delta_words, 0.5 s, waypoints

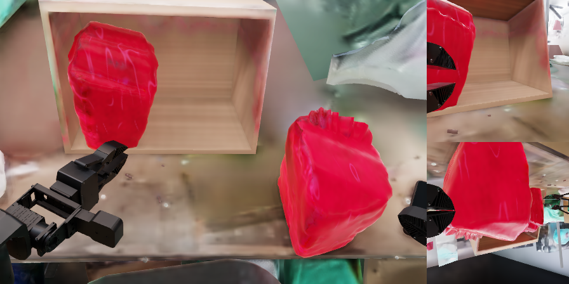R 371 711 440, -72 6 69, 1 -100 10, 0. L -142 763 597, 48 20 86, -6 98 -20, 18. Camera 857, 4 77 64, 100 -5 0

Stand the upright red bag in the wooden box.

R right 15 down 4 away 12 tipnear 1 ccw 2 tipright 1 L right 16 up 4 near 12 cw 3 open 25
